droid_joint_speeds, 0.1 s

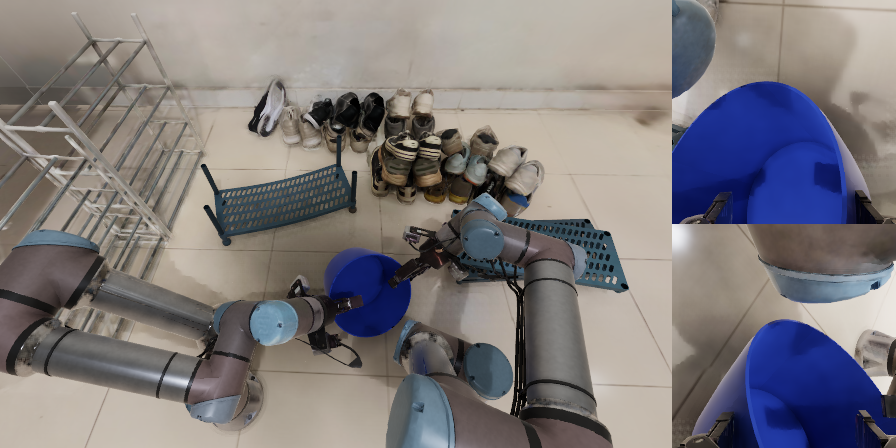R joints 63 -118 131 -69 -63 -64, 233 -152 199, -23 63 -74, -40 63 67, 88. L joints -14 -135 150 -130 -62 -102, 186 -1 188, 37 -47 -80, 2 87 -50, 88. Camera -96 24 1000, 56 -2 -83, -7 -100 -2

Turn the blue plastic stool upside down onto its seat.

[0.15, 0.10, -0.06, 0.04, -0.01, 0.27, 0.00, 0.24, -0.09, 0.02, -0.12, -0.34, 0.19, 0.00]
